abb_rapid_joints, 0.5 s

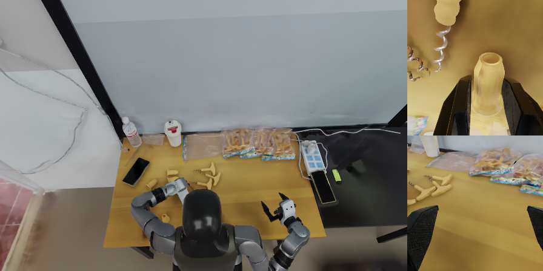R joints 22 -20 -67 -36 30 41 73, 170 -277 181, 89 38 -26, 39 -92 -2, 82. L joints -63 51 -71 -5 43 1 -76, 294 133 17, 28 16 -95, -48 88 0, 25. Camera -163 -10 1152, 57 1 -82, -2 -100 -2
T_ROB_R: MoveAbsJ [21.7,-19.5,-67.3,-36.2,30.0,41.3,73.0], vmax, fine, tool0;
T_ROB_R: g_MoveTo 82.2;
T_ROB_L: MoveAbsJ [-62.7,50.6,-71.3,-4.8,42.7,0.5,-75.7], vmax, fine, tool0;
T_ROB_L: g_MoveTo 24.6;

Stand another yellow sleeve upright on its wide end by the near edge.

T_ROB_L: MoveAbsJ [-70.7,56.2,-71.0,-12.2,34.2,1.2,-81.4], vmax, fine, tool0;
T_ROB_L: g_MoveTo 14.2;
